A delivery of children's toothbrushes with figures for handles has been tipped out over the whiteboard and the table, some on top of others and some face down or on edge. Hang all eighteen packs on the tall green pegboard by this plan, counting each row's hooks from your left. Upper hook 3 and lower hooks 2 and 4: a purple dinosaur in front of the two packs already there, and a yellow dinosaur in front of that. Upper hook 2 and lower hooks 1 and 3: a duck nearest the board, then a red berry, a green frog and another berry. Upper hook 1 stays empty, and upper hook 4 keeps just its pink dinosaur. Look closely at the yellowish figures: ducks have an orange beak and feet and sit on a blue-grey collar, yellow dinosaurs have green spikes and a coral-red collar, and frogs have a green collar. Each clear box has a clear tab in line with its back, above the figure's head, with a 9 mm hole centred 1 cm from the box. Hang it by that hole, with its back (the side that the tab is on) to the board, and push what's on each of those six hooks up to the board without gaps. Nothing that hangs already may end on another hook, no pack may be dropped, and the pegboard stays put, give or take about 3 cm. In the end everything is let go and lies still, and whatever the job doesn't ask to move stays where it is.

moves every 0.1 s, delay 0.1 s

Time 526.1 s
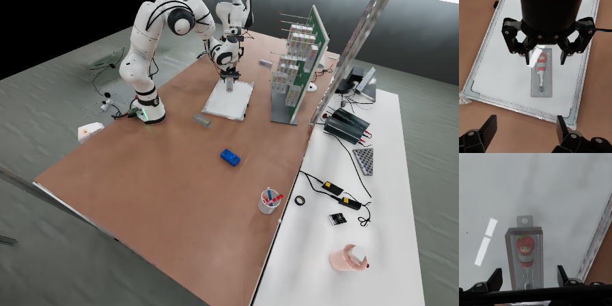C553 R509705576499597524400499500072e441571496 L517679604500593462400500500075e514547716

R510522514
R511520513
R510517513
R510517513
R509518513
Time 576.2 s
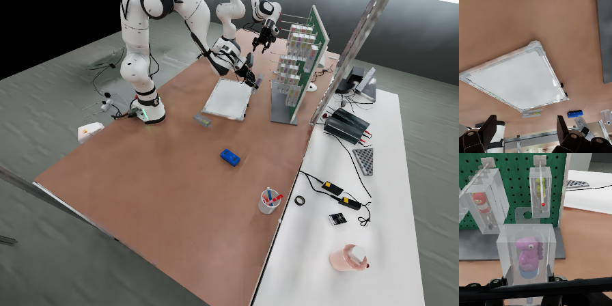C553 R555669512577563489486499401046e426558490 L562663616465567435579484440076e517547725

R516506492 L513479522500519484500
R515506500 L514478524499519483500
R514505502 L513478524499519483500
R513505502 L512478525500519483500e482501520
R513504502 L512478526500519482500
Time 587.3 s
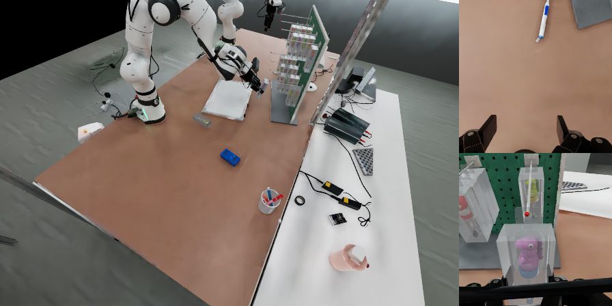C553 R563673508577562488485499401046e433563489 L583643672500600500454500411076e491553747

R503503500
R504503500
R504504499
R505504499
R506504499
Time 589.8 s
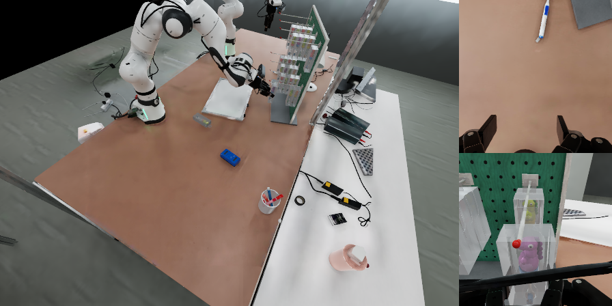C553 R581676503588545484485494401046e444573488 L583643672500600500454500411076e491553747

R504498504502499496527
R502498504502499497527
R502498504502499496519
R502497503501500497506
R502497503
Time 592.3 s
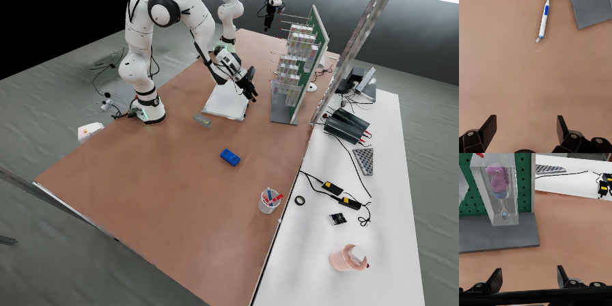C553 R553685499569568476473493404072e432563486 L583643672500600500454500411076e491553747

R453501489500507515500
R451501487500508514500
R449501484500510514500
R453500484500509513500
R451500484501510514500
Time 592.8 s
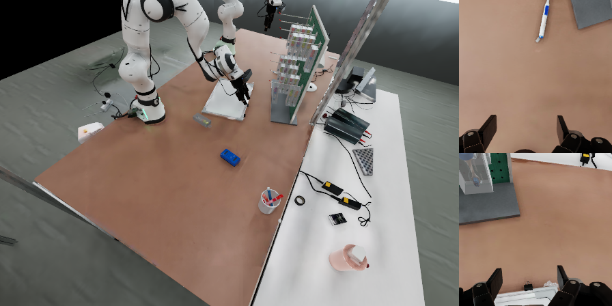C553 R538689495552580470463489408072e427559487 L583643672500600500454500411076e491553747

R449500484503510514500
R452499486503509513500
R450499485505509513500
R448499483506510513500
R451498484506509512500
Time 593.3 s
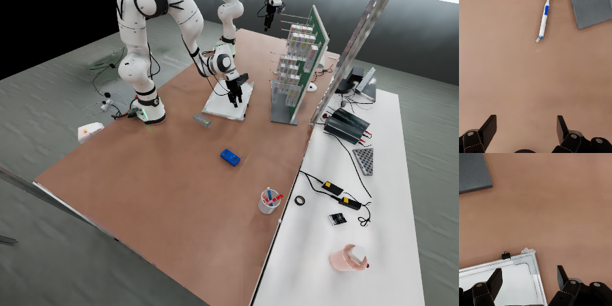C553 R523693491533589468453486413072e421556486 L583643672500600500454500411076e491553747

R450497484508508511500
R448497485510508511500
R453496486510507510500
R452496486512506510500
R450495487513506510500
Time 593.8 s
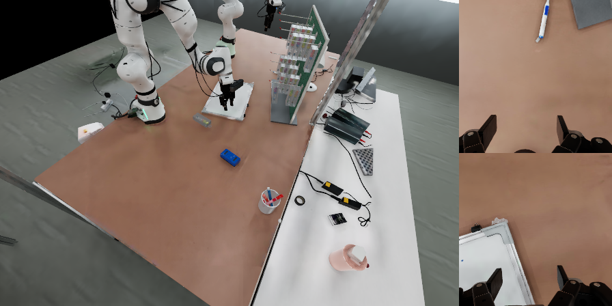C553 R507696486515596475445487418072e415553485 L583643672500600500454500411076e491553747

R457495489512505508500
R455494488513504508500
R453494488514504509500
R461493490512503507500
R459493489513503508500
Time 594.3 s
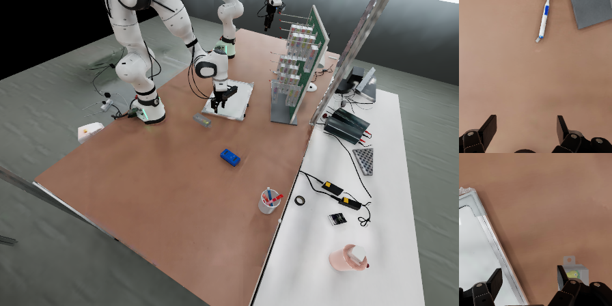C553 R492698483500600491440493420072e409551485 L583643672500600500454500411076e491553747

R456494490515503509500
R464493491513502507500
R466494490513501507500
R468494492512501507500
R469495495512501507500
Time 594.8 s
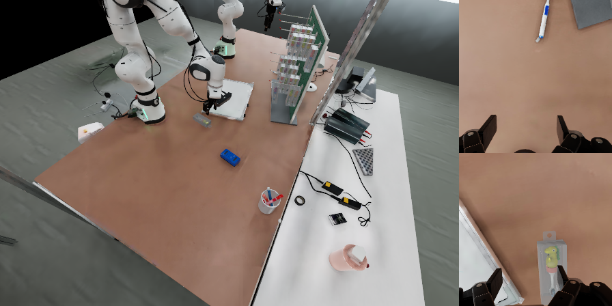C553 R478699480487599506438496422072e405550484 L583643672500600500454500411076e491553747

R477494496510501504500
R482495498509500503500
R484497500508499503500
R486498501507499503500
R489500501507499502500
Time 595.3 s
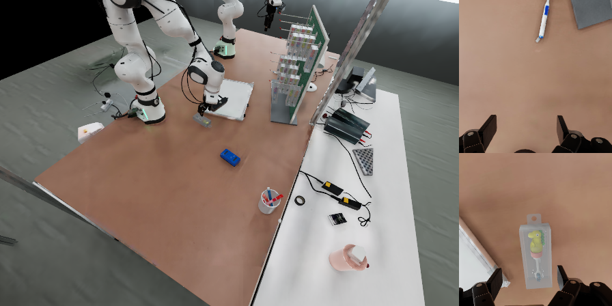C553 R470700478477596514438497422072e405550483 L583643672500600500454500411076e491553747

R491501501507500502500
R492502501507500502500
R492504501507500502500
R494504501507500502500
R497503501506500501500
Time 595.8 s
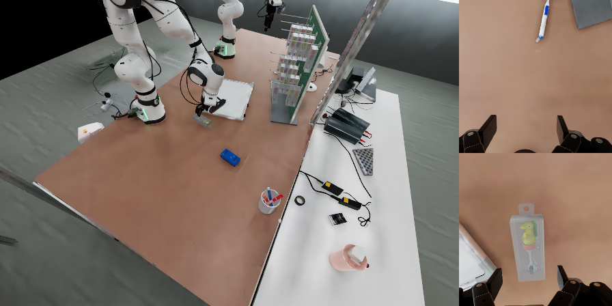C553 R465701478472594517439496421072e405550482 L583643672500600500454500411076e491553747

R501501501506500500500
R504499501505501499500
R505498501505501498500
R506498501505501498500
R506498501505501498500
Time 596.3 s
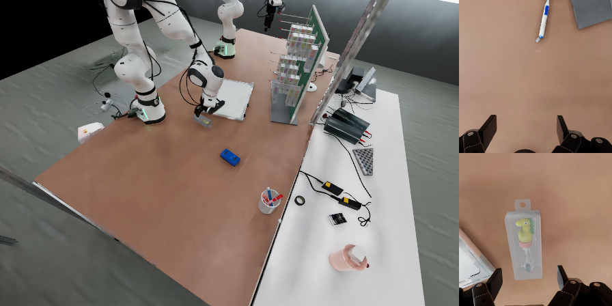C553 R463702478470594518439496421072e406550482 L583643672500600500454500411076e491553747

R505498500504500498500
R504498500
R503499500
hold
hold
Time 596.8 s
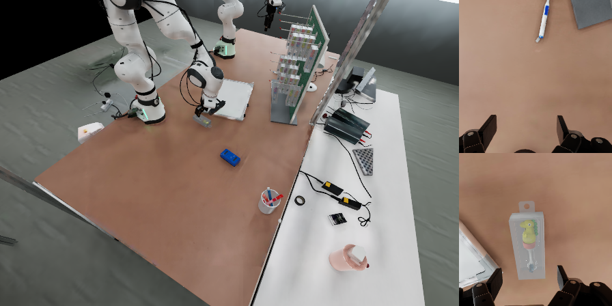C553 R465701478472593522439500421072e407550481 L583643672500600500454500411076e491553747

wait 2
R496514505
R493524508
R491530510
R491533510
R490530509
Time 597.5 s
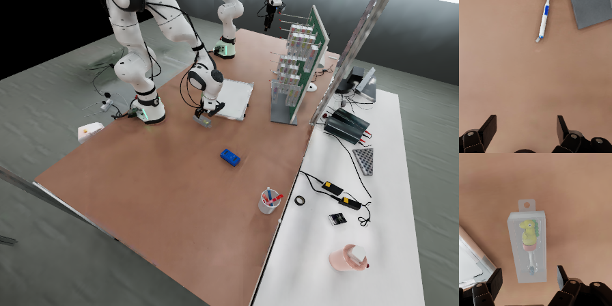C553 R464706480471593523439501421072e410551480 L583643672500600500454500411076e491553747

R492525508
R493519507
R494515506498499498500
R494512505498499498500
R495509505498499497500
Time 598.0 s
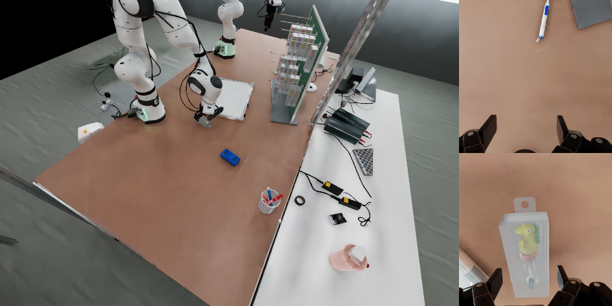C553 R461714481469592524439500421072e417554478 L583643672500600500454500411076e491553747

R495509505498499497500
R495509505498500497500
R494509505498500497500
R495508504498499498500
R495506503497499498500
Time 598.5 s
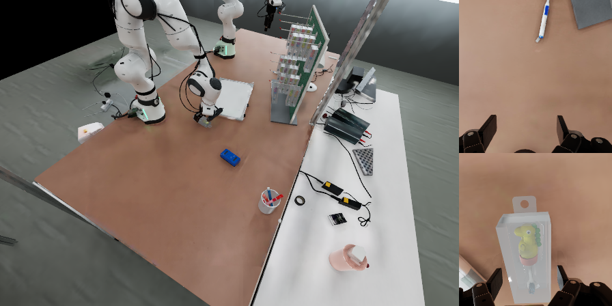C553 R461716482470592524439501421072e419555478 L583643672500600500454500411076e491553747

R497504503497499498500
R498503502497499497500
R498502502497499497500
R497502502497499497500
R496501502
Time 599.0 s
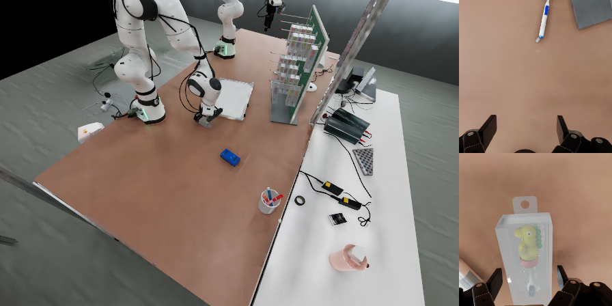C553 R461717482470593523439501421072e420556478 L583643672500600500454500411076e491553747

R496500502
R498498500499501500460
R499496499499501500460
R500496498500501500460
R500496498500501500460
